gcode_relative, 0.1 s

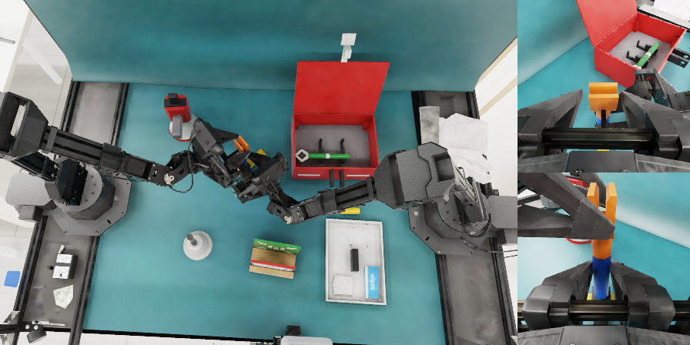R 112 70 90, 74 64 -19, 66 -75 0, 18. L 113 73 160, 57 -70 -43, -78 -63 -1, 44. Camera -254 9 988, 34 2 -94, 5 -100 0

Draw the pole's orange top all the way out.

T1 G91 G1 X0.0 Y0.0 Z0.0 A0.0 B0.0 C0.0 S2.7
T2 G91 G1 X-0.9 Y-0.1 Z0.9 A-0.3 B0.1 C0.0 S17.3
